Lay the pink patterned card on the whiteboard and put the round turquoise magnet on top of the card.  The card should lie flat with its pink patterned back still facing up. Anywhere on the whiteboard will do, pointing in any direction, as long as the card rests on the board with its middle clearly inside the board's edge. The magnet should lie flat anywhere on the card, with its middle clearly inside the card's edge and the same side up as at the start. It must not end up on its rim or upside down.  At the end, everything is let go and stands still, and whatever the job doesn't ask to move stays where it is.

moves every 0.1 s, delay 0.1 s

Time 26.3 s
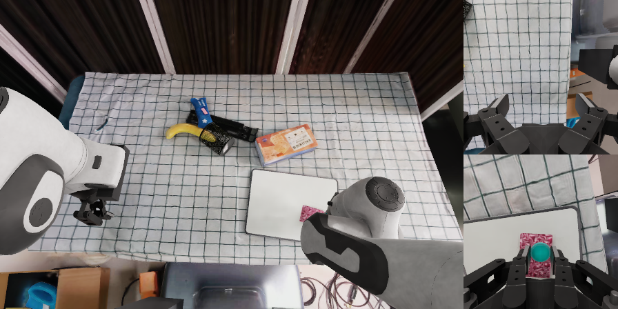C566 R569700285501600503470503405026e557549215 L435638288501600499495499400085e427555170

R484513513497503501490
R488515511497503501490
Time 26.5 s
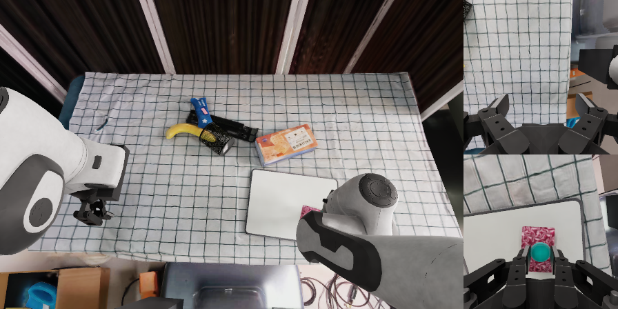C566 R566701286501600502470502405026e556549216 L435638288501600499495499400085e427555170

R491516510498503501490
R494515509498503501490
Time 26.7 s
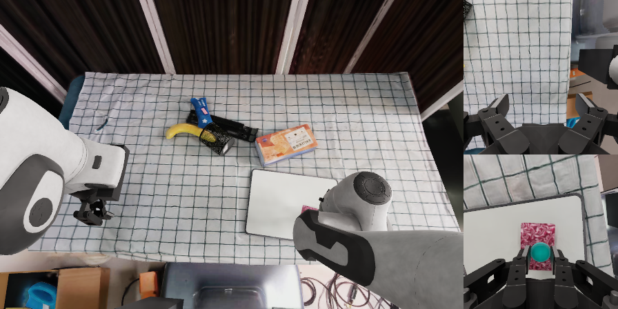C566 R566702286501600501470501405026e556549218 L435638288501600499495499400085e427555170

R495514509
R496512508
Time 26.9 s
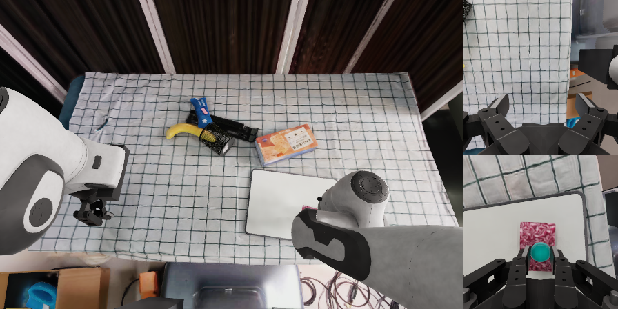C566 R565704287501600500470501405026e556550220 L435638288501600499495499400085e427555170

R496511508
R496509508
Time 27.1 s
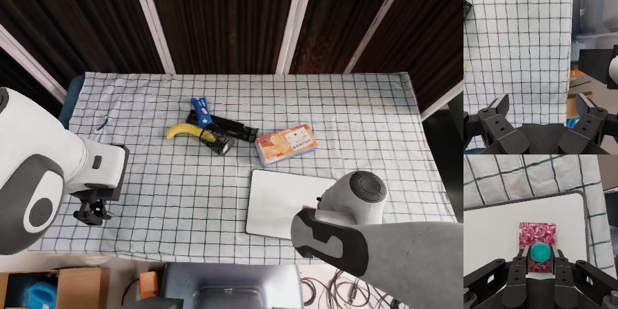C566 R565705287501600500469500405026e556551222 L435638288501600499495499400085e427555170

R496507508
R496506508
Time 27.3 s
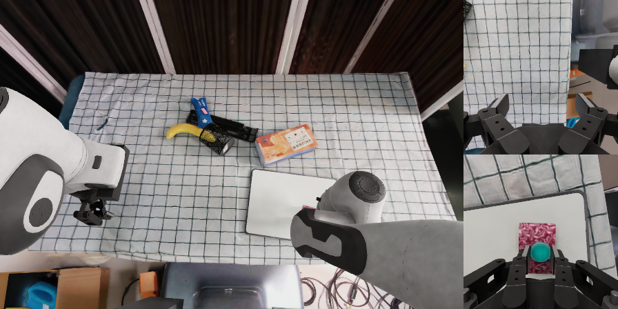C566 R565705287501600500469500405026e556551222 L435638288501600499495499400085e427555170

R496506508
R497506507
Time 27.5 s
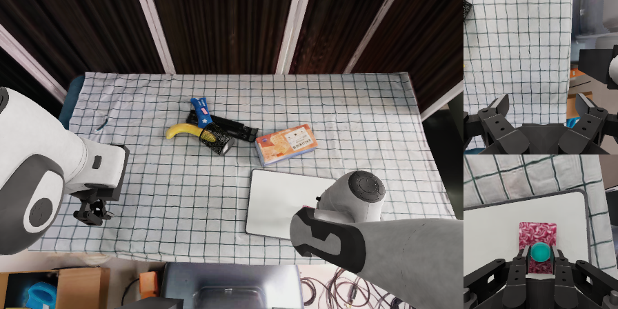C566 R565706287501600500468500405026e556551223 L435638288501600499495499400085e427555170

R498505505
R499505502
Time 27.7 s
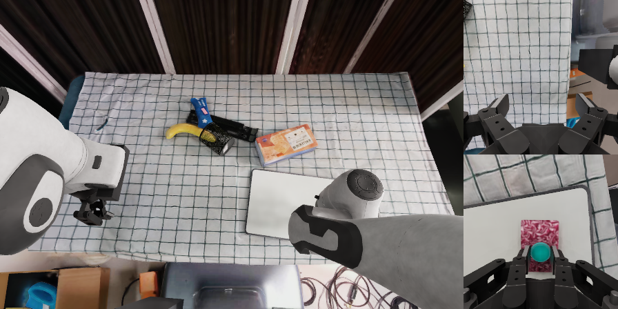C566 R564706288500600500468500405026e556552224 L435638288501600499495499400085e427555170

R500504500
R500503499
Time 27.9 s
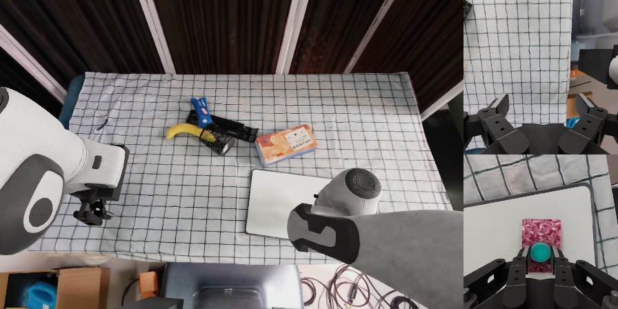C566 R564708289500600500467500405026e555552226 L435638288501600499495499400085e427555170

R501502499
R501501499
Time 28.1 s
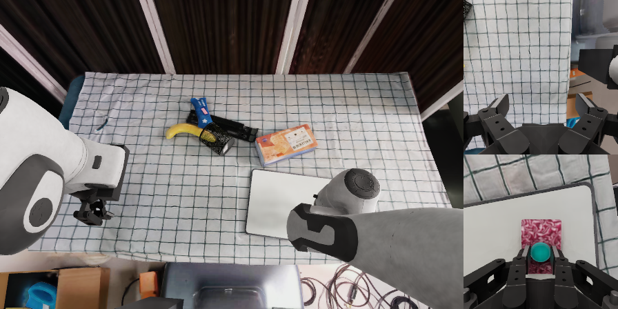C566 R564708289500600499467500406026e555552227 L435638288501600499495499400085e427555170

R501501499
hold
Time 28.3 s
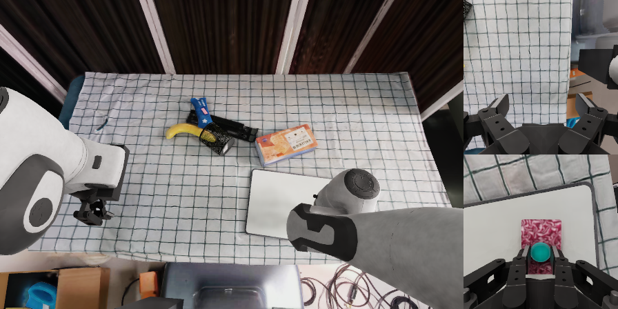C566 R564708289500600500467500406026e555553227 L435638288501600499495499400085e427555170

hold
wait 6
R501501499500499500521
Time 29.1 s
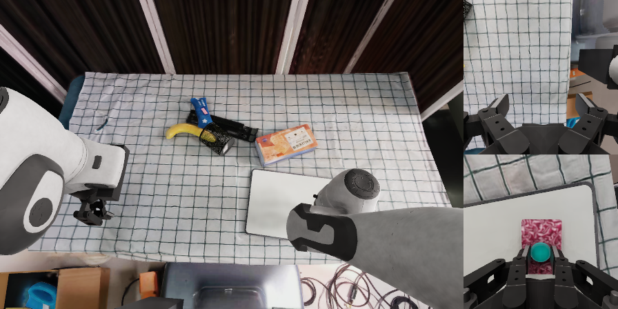C566 R564708289500600500467500406026e555553227 L435638288501600499495499400085e427555170

R501501499500499500521
R501501499500499500521
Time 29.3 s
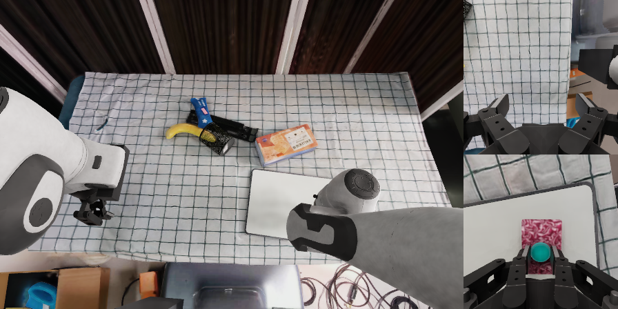C566 R564709289500600500468500405033e555553227 L435638288501600499495499400085e427555170

R500501498500499500514
R500499499
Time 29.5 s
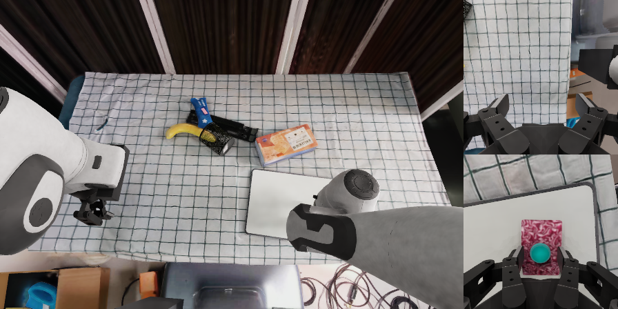C566 R564709289500600500468500405047e555553228 L435638288501600499495499400085e427555170

R500497500
R500497500
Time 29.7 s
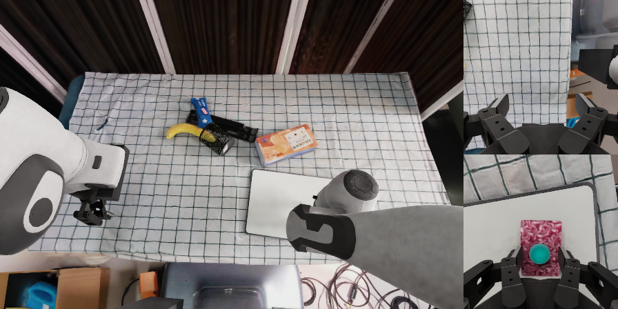C566 R564709289500600500468500405047e555553228 L435638288501600499495499400085e427555170

R500497500
R500497500
R500497500
R500497500
R500497500
R500488500
R500479500
R500465499
R500453497
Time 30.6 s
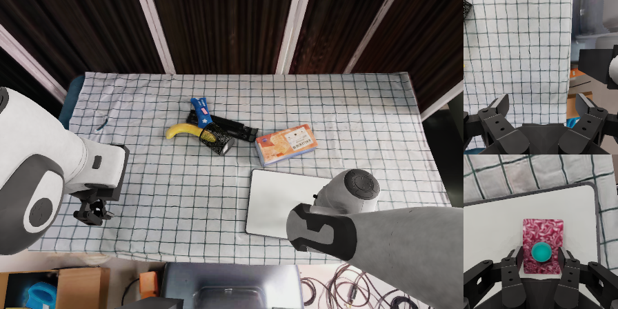C566 R564708290500600500468500405047e555552226 L435638288501600499495499400085e427555170

R501448495
R503449494
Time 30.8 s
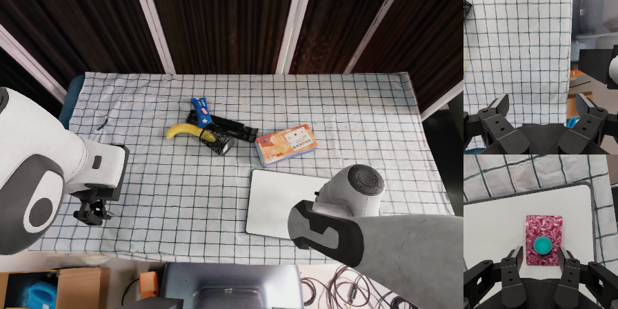C566 R563700291499600500469500405047e555550218 L435638288501600499495499400085e427555170

R505459492
R506470491
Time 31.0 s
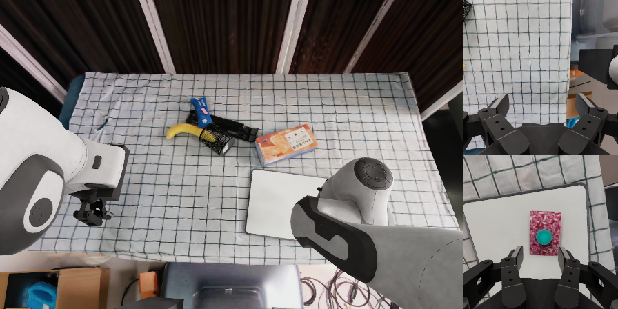C566 R563695291499600501470500405047e555548213 L435638288501600499495499400085e427555170

R506483489499503498500
R506493489498503498500
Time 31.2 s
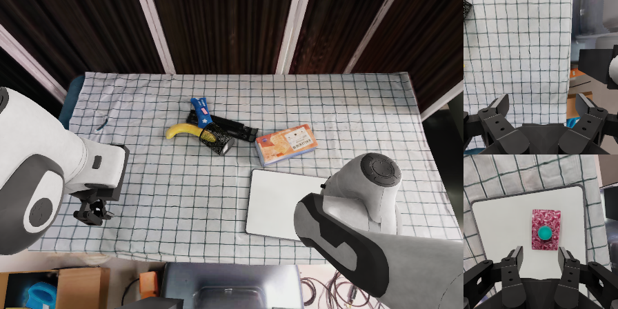C566 R563690291498600502470501405047e555547208 L435638288501600499495499400085e427555170

R505499489498502498500
R505500489498502498500
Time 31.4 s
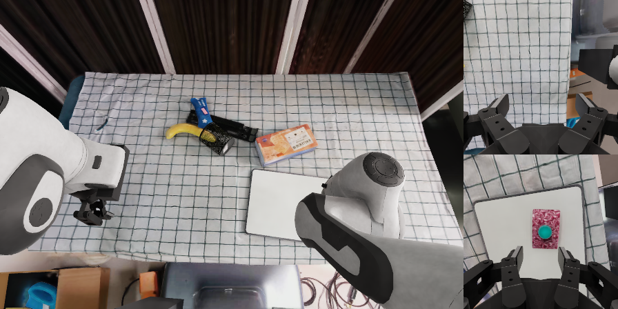C566 R563689291498600502470501405047e555547206 L435638288501600499495499400085e427555170

R505500490498502498500
R506500490498502498500
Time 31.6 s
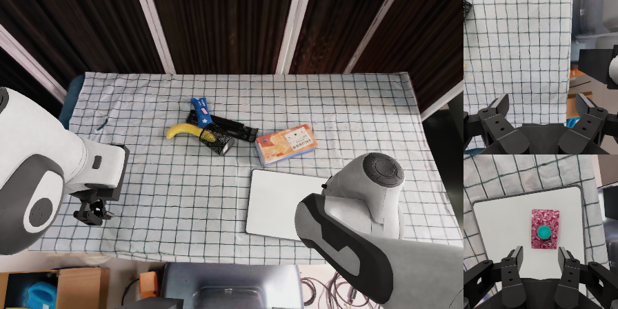C566 R563689291498600502470501405047e555547206 L435638288501600499495499400085e427555170

R505499492
R503498494
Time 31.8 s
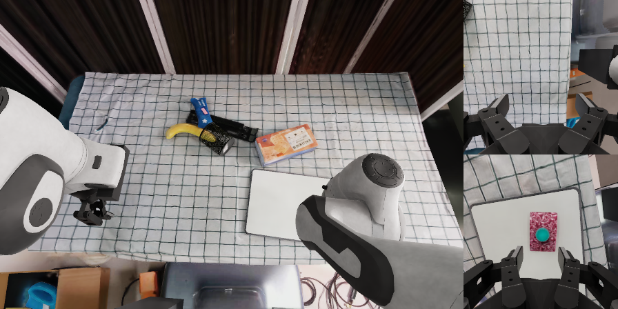C566 R564689289500600500469500405047e556547206 L435638288501600499495499400085e427555170

R500497497
R499498499
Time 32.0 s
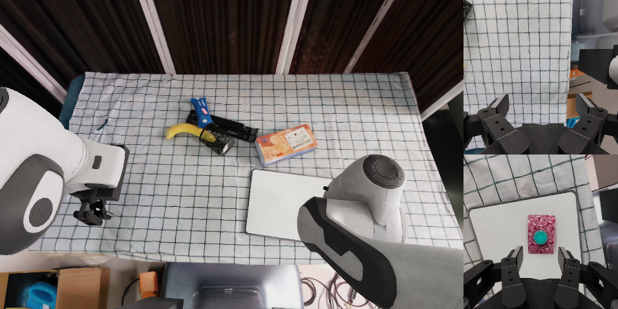C566 R564689289500600500468500405047e556547205 L435638288501600499495499400085e427555170

R499499500
hold
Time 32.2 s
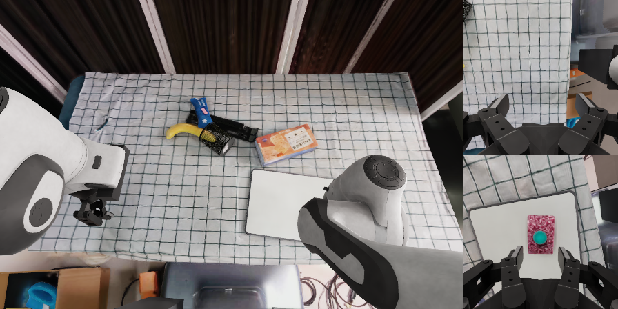C566 R564689289500600500468500405047e556547204 L435638288501600499495499400085e427555170

hold
hold
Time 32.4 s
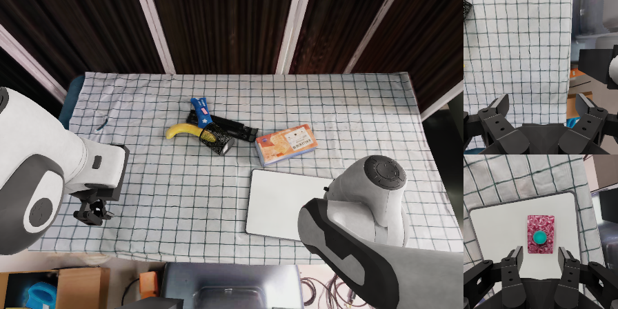C566 R564689288500600500468500405047e556547204 L435638288501600499495499400085e427555170

hold
hold
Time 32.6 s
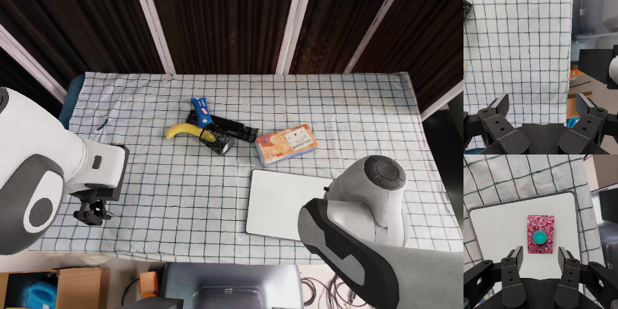C566 R564689288500600500468500405047e556547204 L435638288501600499495499400085e427555170

hold
hold
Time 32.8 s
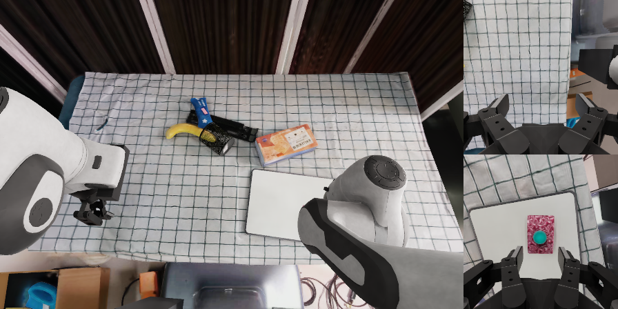C566 R564689288500600500468500405047e556547204 L435638288501600499495499400085e427555170

hold
hold
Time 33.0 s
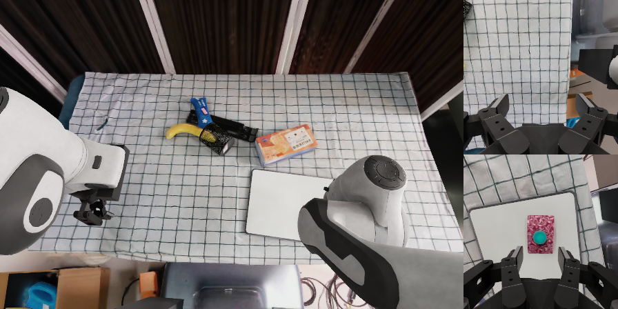C566 R564689288500600500468500405047e556547204 L435638288501600499495499400085e427555170

hold
hold
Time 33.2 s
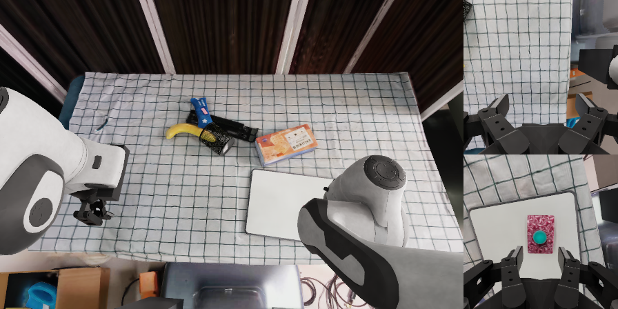C566 R564689288500600500468500405047e556547204 L435638288501600499495499400085e427555170

hold
hold
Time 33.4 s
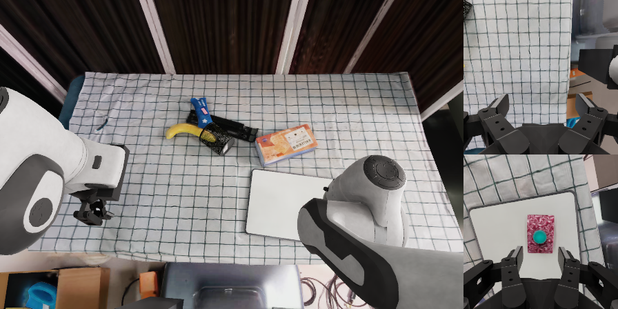C566 R564689288500600500468500405047e556547204 L435638288501600499495499400085e427555170

done
